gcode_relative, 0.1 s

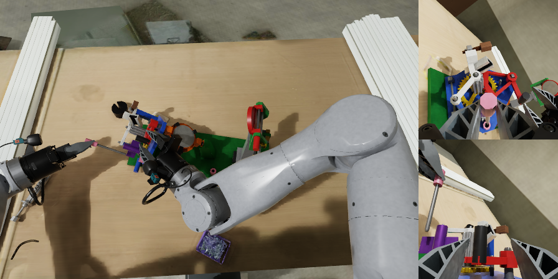R 405 162 182, 78 61 -16, 54 -51 67, 42. L 413 312 150, 51 -84 -19, -35 -40 85, 13. Camera 101 15 757, 46 -2 -89, -5 -100 0

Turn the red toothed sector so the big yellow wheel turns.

T1 G91 G1 X1.4 Y0.8 Z0.0 A0.0 B0.0 C0.0 S41.1
T2 G91 G1 X0.0 Y0.0 Z0.0 A0.0 B0.0 C0.0 S0.0
